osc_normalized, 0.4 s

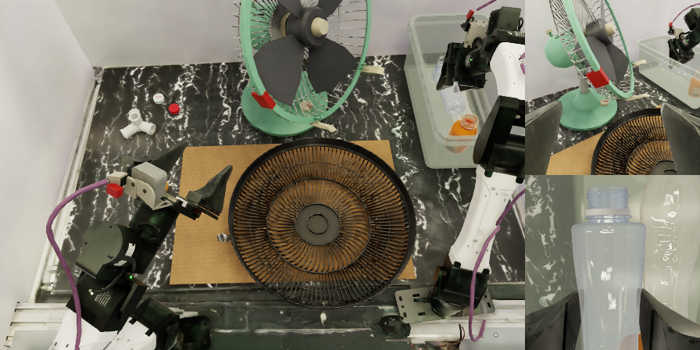R 518 -463 103, 57 11 -81, -10 -97 -20, 46. L 199 150 377, 76 -59 27, -61 -79 0, 87. Camera -171 63 942, 50 -1 -86, -11 -99 -5

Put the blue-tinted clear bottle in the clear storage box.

[0.011, 0.020, -0.147, 0.000, 0.000, 0.000, 0.98, 0.000, 0.000, 0.000, 0.000, 0.000, 0.000, -1.00]
